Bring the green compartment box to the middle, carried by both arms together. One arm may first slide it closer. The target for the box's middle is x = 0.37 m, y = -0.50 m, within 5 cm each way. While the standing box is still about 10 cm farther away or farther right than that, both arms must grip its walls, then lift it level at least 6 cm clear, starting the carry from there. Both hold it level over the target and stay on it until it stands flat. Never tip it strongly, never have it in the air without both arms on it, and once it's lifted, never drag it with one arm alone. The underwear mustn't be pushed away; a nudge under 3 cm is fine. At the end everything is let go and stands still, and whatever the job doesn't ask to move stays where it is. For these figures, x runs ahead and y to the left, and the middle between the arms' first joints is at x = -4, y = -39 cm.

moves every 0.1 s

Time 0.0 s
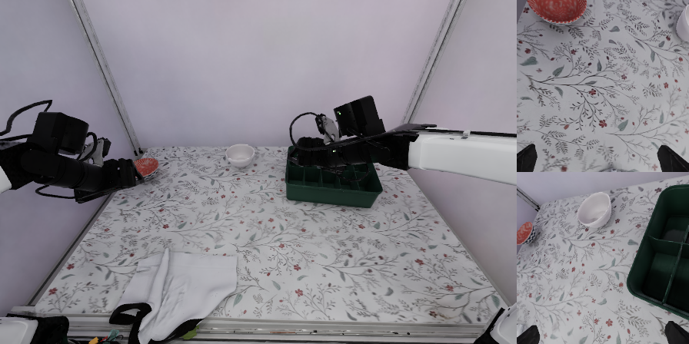C539 R530593375447561559584543532095 L411598360510578561595474517095

R506502503499501499470
R513503507499502498470
R525506513498503496480
R536508520497505495500
R538508522497505494500
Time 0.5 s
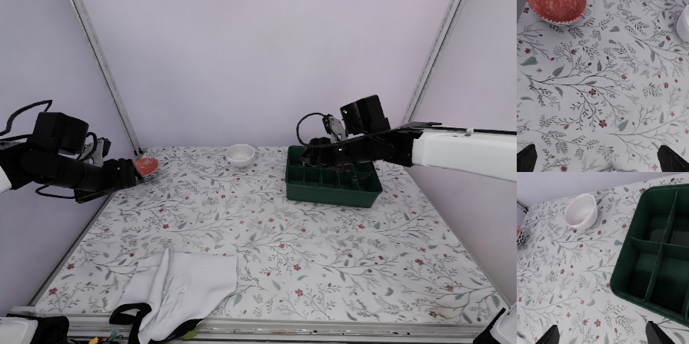C539 R538596378452564560587541526065 L411598360510578561595474517095

R538508522497504494500
R535505522497503494500
R535502523498502495500
R537501524498503494500
R538503524498503494500
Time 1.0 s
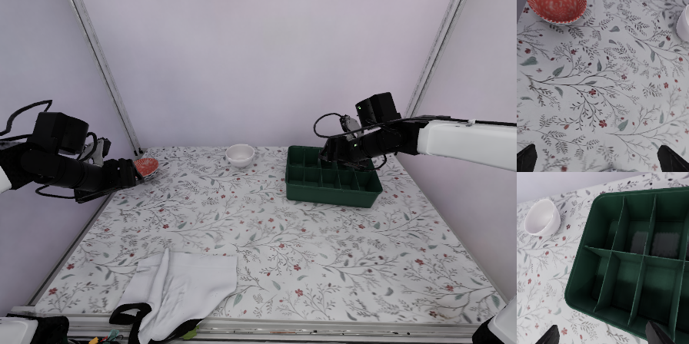C539 R554600386462571560592536516065 L411598360510578561595474517095

R537504523497502494500
R538504523497502494500
R539504523497502494500
R538504522497503494500
R538504522497503494500
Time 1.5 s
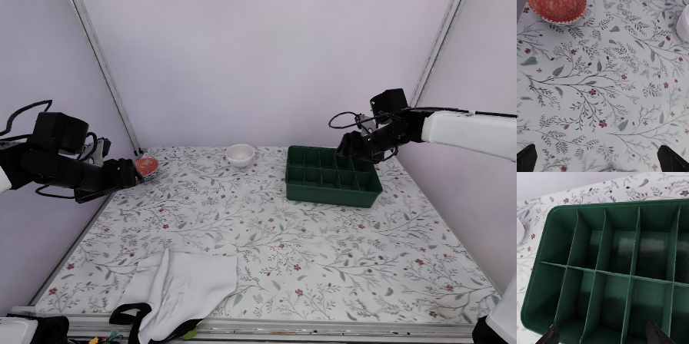C539 R569604395472576558595530507065 L411598360510578561595474517095

R539505522497503493500
R539505523497503493500
R542506523497503493500
R542506523496504493500
R543506522496504492500
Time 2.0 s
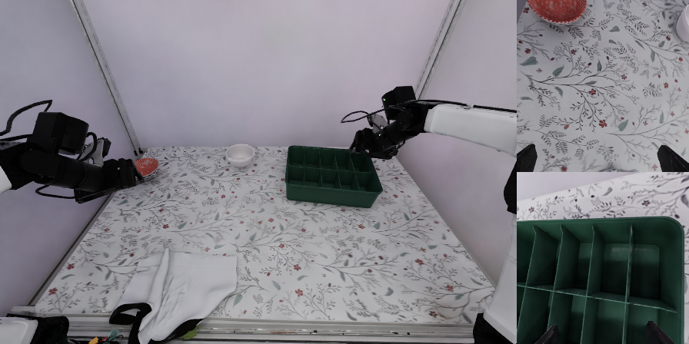C539 R584607403480581555597524500065 L411598360510578561595474517095

R541505521496504492500
R537505518497503492500
R532504514497503493500
R527503511498502494500
R523501510498502495500
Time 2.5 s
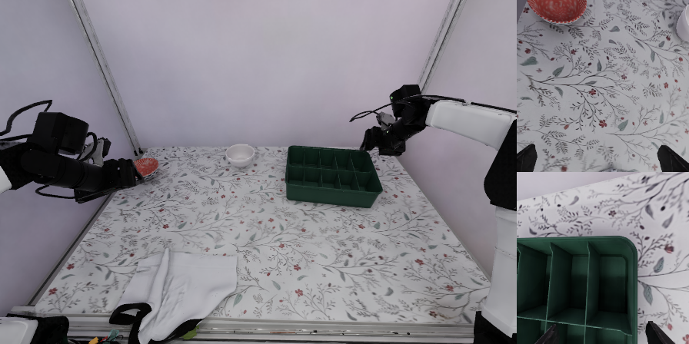C539 R595610409487584553598519494065 L411598360510578561595474517095

R516499507499501496500
R514498507499501496500
R513498506499501497500
R514498507500501497500
R515499507500501497500
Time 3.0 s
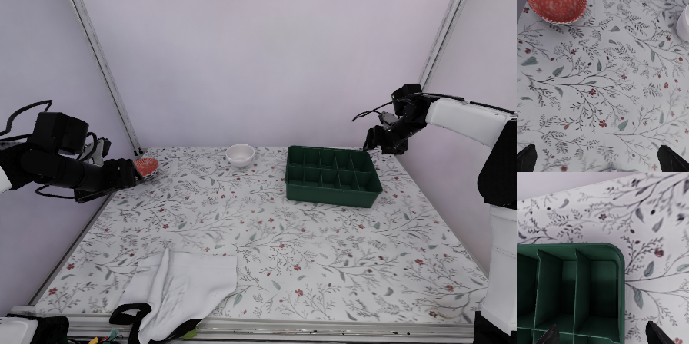C539 R599611411490585551598516492065 L411598360510578561595474517095

R516499506499501497500
R515498508500501497500
R511497507
R509498504
R507497502
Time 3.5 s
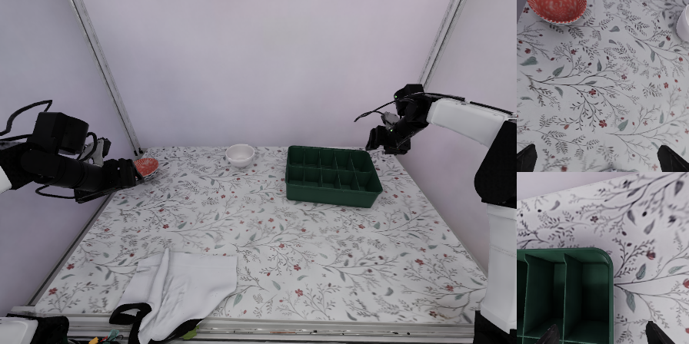C539 R602611412492586551598515491065 L411598360510578561595474517095

R506496503
R506496503
R506496503
R506497503
R504498502
hold
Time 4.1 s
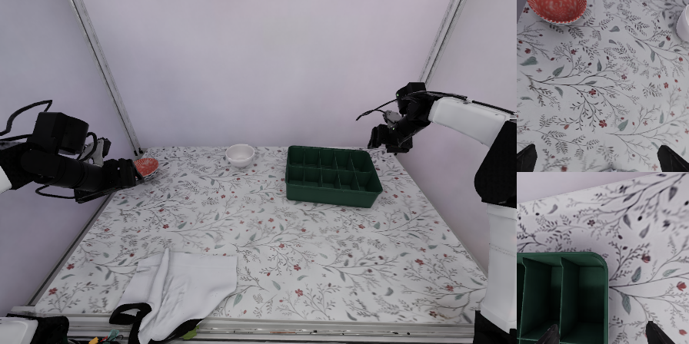C539 R604610413493585551599513491065 L411598360510578561595474517095

hold
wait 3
R498509502500501500500
R497519504500503500500
R496533508500504500500
R495546513500505500500
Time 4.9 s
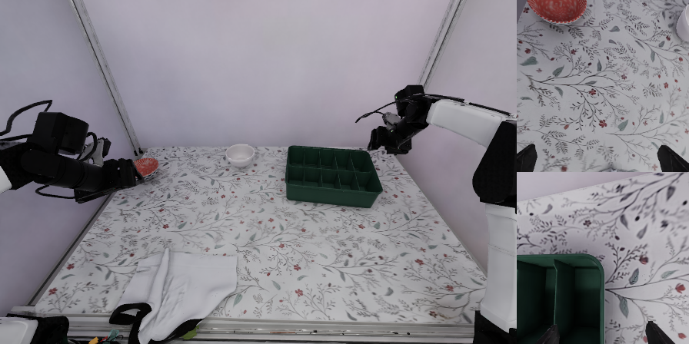C539 R604614414495586551599512490065 L411598360510578561595474517095

R496543511500505501500
R494542515500504501500 L500500500500500500470
R493537518502502501500 L500500500500500500470
R492526517503502501500 L508501498500501500480
R492517515503501502500 L517501497
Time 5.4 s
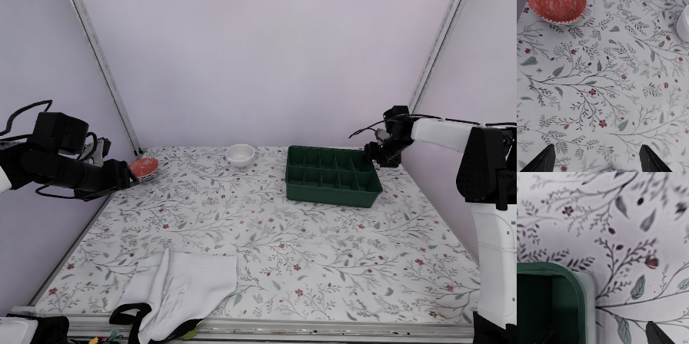C539 R605631417497588547599511487065 L412598360511579561595474517066

R492503511504501502500 L530503494500502501500
R491493510505501502500 L538504492500502501500
R491490509506501502500 L533504493500500501500
R491491508505501502460 L531503495501499501500
R491492507505501502460 L532504496501498502500
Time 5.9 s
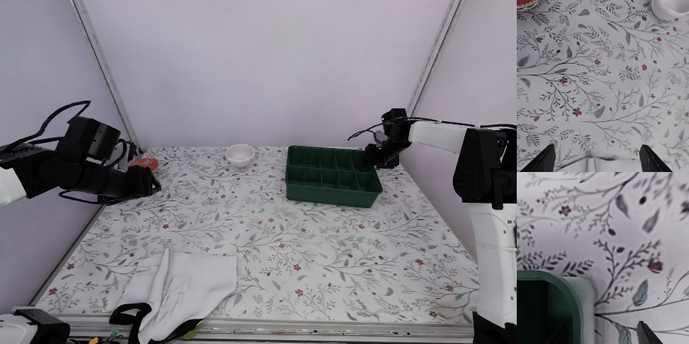C539 R605632418497588548599511487039 L428599355515579559597475508066

R491493506504501502460 L530505498501497502500
R493494501503501501473 L534504498501498502500
R495497495502501501479 L535501499502497501500
R500499491501501501494 L533497502503497500500
R500499480501501501494 L536492503504497500500
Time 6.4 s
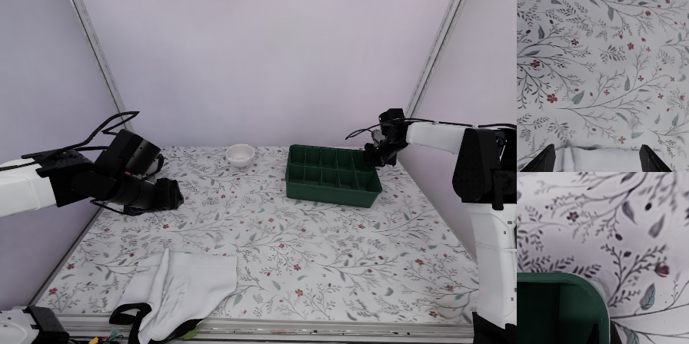C539 R603632419498586551599511486007 L443605350515582555598480503066

R499499469500501502494 L539489505505498499500
R498499464 L538488505506497499500
R497499460 L538491504505498499500
R496499459 L539491503505498499500
R496499459498499502494 L538490505505498498500
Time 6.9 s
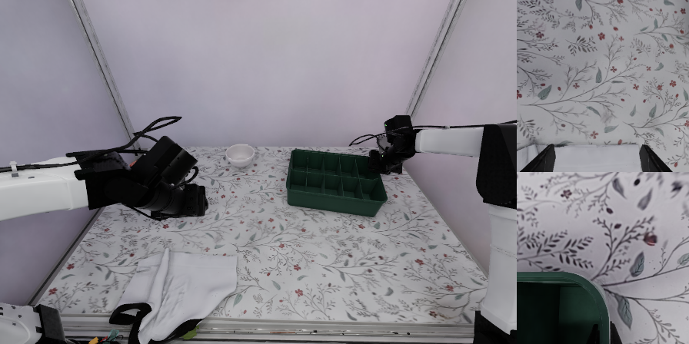C539 R604632408499585553598511485007 L459606347516582554598482498066

R495499457498499502494 L540490504505498498500
R494499456498499502494 L541491503505498499500
R494499458498498502494 L539491503505498499500
R493499457498498502494 L540492502504498499500
R493499457498498502494 L540494501503499500500
